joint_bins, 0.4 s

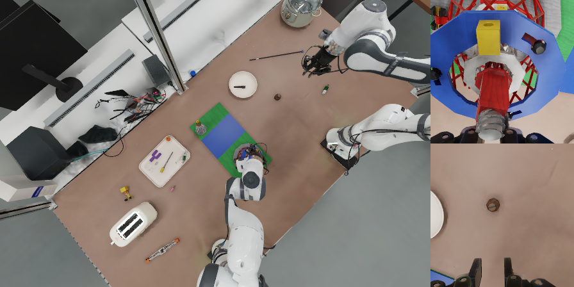R joints 9 -22 -5 -130 7 110 69, 439 -460 348, -1 15 -99, -91 -41 -5, 25. L joints -35 15 -27 -132 -17 175 -145, 318 -37 160, 12 -48 -87, 97 22 1, 14. Camera 409 205 1181, 10 -9 -99, -68 -74 0

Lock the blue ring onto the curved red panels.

128 128 128 128 128 128 128 74 128 129 128 128 127 128 130 87
